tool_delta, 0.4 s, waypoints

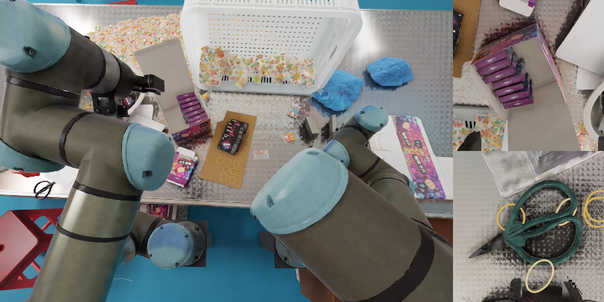R 381 798 289, 0 100 0, -50 0 -87, 34. L -226 435 342, 0 89 46, -100 0 0, 88. Camera 852, -1 93 37, 100 2 0

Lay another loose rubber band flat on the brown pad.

R500501540500500500501
